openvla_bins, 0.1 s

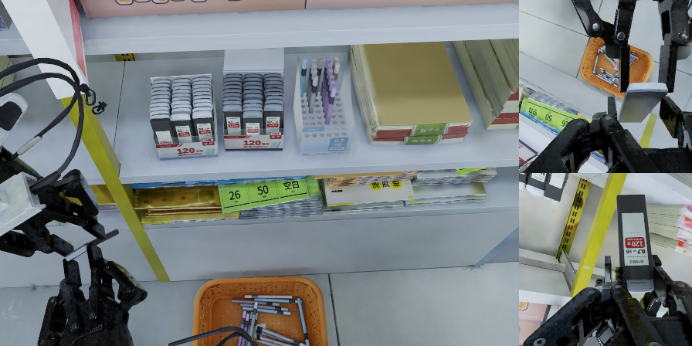R -224 112 581, -37 -70 61, -85 52 8, 32. L -232 88 601, 41 55 73, -85 52 7, 46. Camera 718, 0 -52 -85

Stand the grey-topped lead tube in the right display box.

128 128 128 128 128 128 1 126 126 124 128 128 128 132
